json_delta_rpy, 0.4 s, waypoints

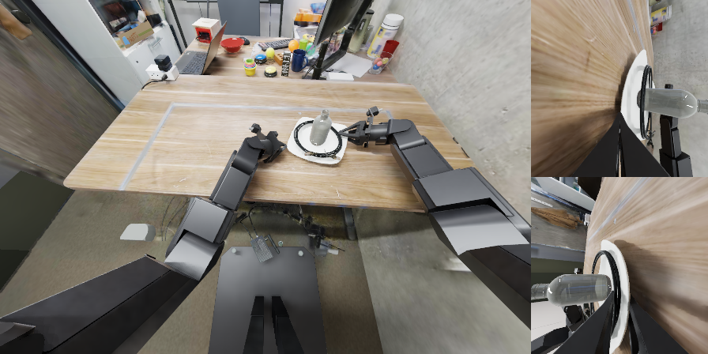R 653 -278 40, 38 82 -43, 11 -50 -86, 17. L 604 -51 24, 52 -73 -45, 9 -47 88, 0. Base. Camera 220 23 461, 49 0 -87, 0 -100 1

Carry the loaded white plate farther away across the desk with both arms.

{"right": {"position": {"x": -4.8, "y": 1.3, "z": -10.3}, "rotation": {"roll": -0.1, "pitch": 1.0, "yaw": 0.0}, "grip": 0.10}, "left": {"position": {"x": 1.7, "y": 0.0, "z": 2.3}, "rotation": {"roll": 0.0, "pitch": -0.1, "yaw": 0.0}, "grip": 0.13}}
